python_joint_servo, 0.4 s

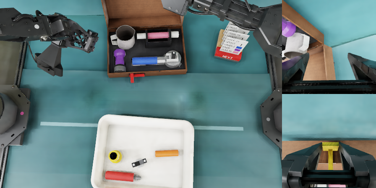R joints -27 32 -30 -41 67 68, 376 -8 221, 71 3 -70, 5 -100 1, 28. L joints 34 -7 39 25 33 135, 245 186 112, 44 -24 -87, 49 87 1, 69. Camera -159 -11 792, 30 3 -95, 2 -100 -2
right.servo_j([-0.466, 0.554, -0.520, -0.720, 1.163, 1.185])
right.gripper.move(0.028)
left.servo_j([0.587, -0.116, 0.685, 0.432, 0.579, 2.352])
left.gripper.move(0.069)

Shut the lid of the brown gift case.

right.servo_j([-0.430, 0.511, -0.472, -0.723, 1.162, 1.194])
right.gripper.move(0.025)
left.gripper.move(0.068)
